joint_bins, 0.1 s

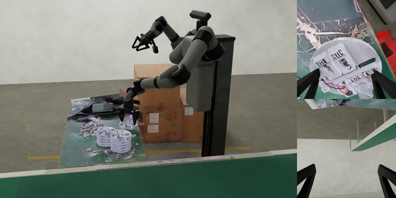R joints 50 69 126 -141 5 -67 -68, 280 -267 422, 80 -2 -60, 5 100 3, 89. L joints -51 20 -78 -92 -31 22 -69, 405 -34 55, 1 -1 -100, -71 70 -2, 75. Camera 920 1698 850, -32 -88 -34, -94 35 0

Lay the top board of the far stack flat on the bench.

128 128 128 128 128 128 128 253 130 127 128 130 127 127 129 99
